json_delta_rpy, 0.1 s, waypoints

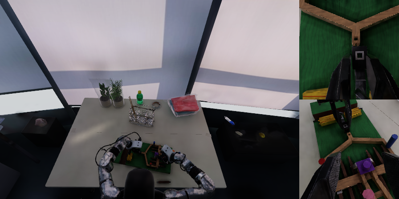R 289 -99 139, 44 74 -50, 86 -51 0, 50. L 329 38 57, -10 -59 -80, -99 16 1, 18. Camera -104 -17 1073, 69 -1 -73, 2 -100 3

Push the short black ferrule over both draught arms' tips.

{"right": {"position": {"x": -2.3, "y": 0.8, "z": 0.3}, "rotation": {"roll": 0.3, "pitch": 0.4, "yaw": 0.3}, "grip": 0.63}, "left": {"position": {"x": 2.5, "y": -0.5, "z": -8.0}, "rotation": {"roll": 0.2, "pitch": -0.8, "yaw": 0.0}, "grip": 0.00}}
